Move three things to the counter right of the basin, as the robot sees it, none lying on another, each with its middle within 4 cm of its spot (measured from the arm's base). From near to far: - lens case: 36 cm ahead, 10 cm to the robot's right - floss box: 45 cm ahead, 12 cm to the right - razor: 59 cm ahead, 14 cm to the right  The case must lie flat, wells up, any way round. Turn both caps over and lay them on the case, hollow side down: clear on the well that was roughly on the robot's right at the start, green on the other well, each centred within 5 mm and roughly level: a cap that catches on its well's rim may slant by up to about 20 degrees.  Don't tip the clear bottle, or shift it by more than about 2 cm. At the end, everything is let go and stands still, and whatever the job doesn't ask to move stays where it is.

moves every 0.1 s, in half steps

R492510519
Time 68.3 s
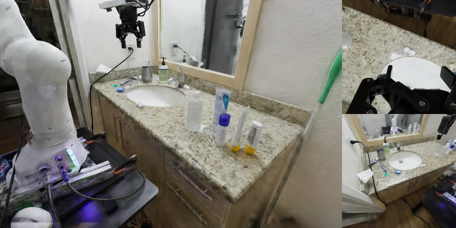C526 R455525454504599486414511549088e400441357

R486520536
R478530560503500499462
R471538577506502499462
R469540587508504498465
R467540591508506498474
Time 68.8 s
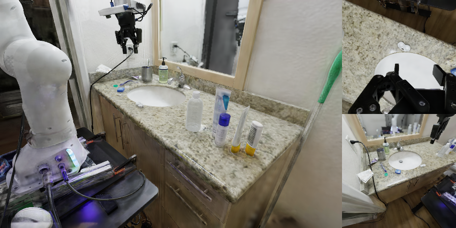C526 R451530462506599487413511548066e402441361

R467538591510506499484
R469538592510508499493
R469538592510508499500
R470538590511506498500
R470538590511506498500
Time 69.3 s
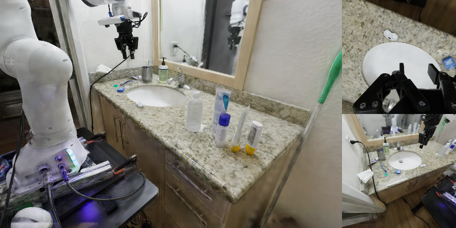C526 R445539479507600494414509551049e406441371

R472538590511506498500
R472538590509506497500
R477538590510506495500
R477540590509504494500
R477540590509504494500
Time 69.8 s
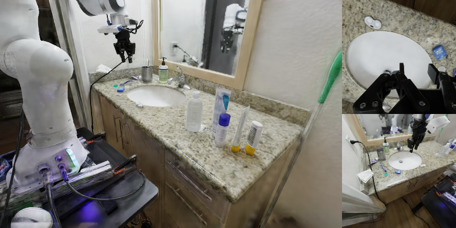C526 R438546493508600501415507553049e411442381

R477540590509504494500
R476540592510506495500
R476540592510506495500
R476540592510506495500
R476540592510504495500
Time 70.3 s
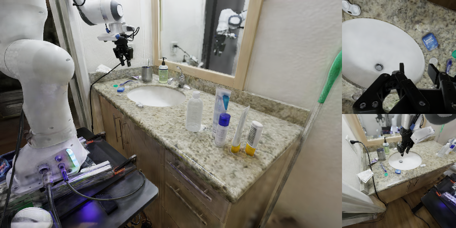C526 R433554508511599507417505555049e415446392

R475542593510504495500
R475542593510504495500
R474542595509506497500
R475542596509506497500
R475542596510506495500
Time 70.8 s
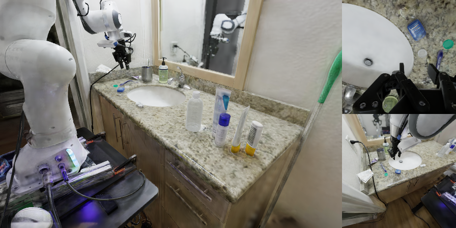C526 R427562522512598512418504556049e419451404

R478542596510506495500
R478542596510506495500
R481542595510504495500
R481544595512504493500
R482546593512506493500
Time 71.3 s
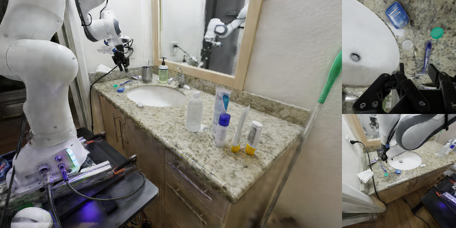C526 R421569537514597518418502558049e420459415

R483544587510506495500
R489536572509504494500
R494532561508504496500
R498528551508504496500
R500524543508504496500
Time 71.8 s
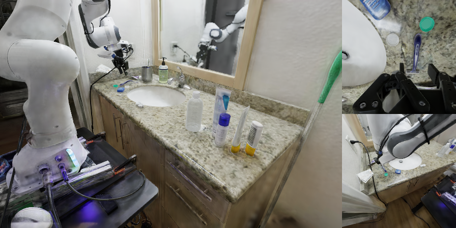C526 R418576547516597521419500559049e419467424

R502522537506504494500
R504518531506502494500
R505516525506502494500
R506516520506502494500
R507518514505504496500
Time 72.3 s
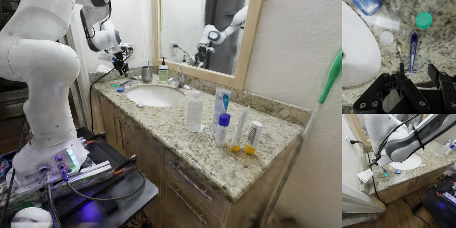C526 R417580550516596523420500559049e419470427

R507518512505504496500
R507516512503502495500
R508510510503502495500
R508504510503502495500
R508500510503502495500
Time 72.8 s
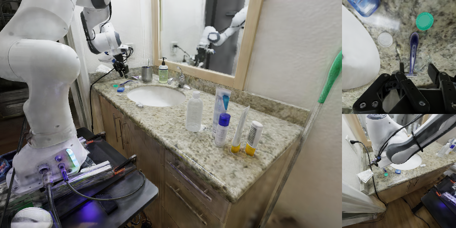C526 R417582550517596523420500560049e419471428

R508498510
R508498510
R508498510
R507500507
R506500506
R504502505
R504500505
R506500506
R506500506
R506500506
R504502505
R504502505
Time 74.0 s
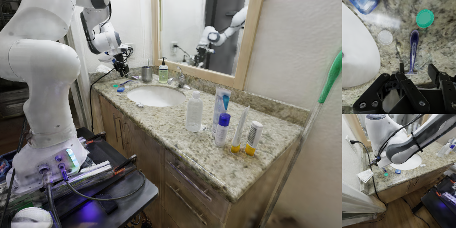C526 R417582551518595524420500560049e418472428

R502502504
R502500504
R503500502
hold
hold
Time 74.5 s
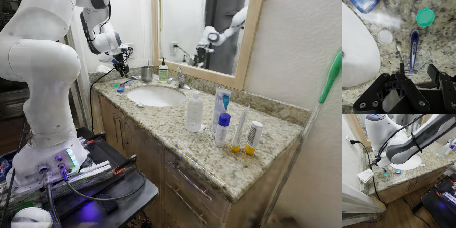C526 R418582551519595524420501560049e418472428

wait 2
R500516500
R500530500
R500538500
R500532500
R500526500
R502520501
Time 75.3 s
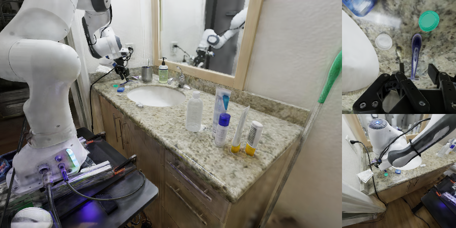C526 R418588551519595524420501560049e418474430

R502516501
R502518501
R499512502
R499514502
R499514502
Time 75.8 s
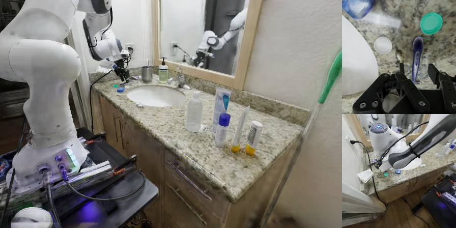C526 R418591551519595524420501560049e418475431

R502512501
R502508501
R502504501
hold
hold
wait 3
